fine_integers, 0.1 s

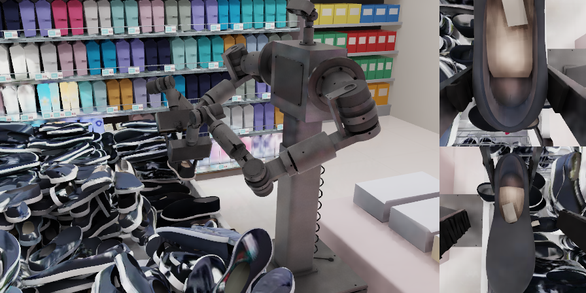R 483 -62 402, 0 48 -88, 100 -1 0, 96. L 481 14 340, 0 -47 -88, -100 0 0, 56. Camera 943 1675 1068, -32 -88 -34, -94 34 0
48329,-6171,40246,-19463,-19352,-4992,9594,48069,1355,34002,19429,-19475,4842,5556

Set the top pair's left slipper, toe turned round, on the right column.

48239,-5857,39262,-19454,-19348,-4983,8768,48070,1354,34012,19435,-19480,4849,1511
